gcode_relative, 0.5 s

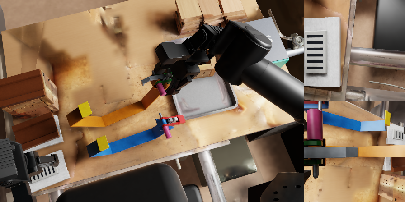R 411 -150 141, -10 63 -77, 99 14 0, 57. L 277 258 67, 0 0 -100, -10 100 0, 107. Camera 118 -40 932, 30 -8 -95, -27 -96 0

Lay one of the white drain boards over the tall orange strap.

T1 G91 G1 X0.0 Y0.0 Z0.0 A0.0 B0.0 C0.0 S57.7
T2 G91 G1 X1.0 Y2.1 Z-31.0
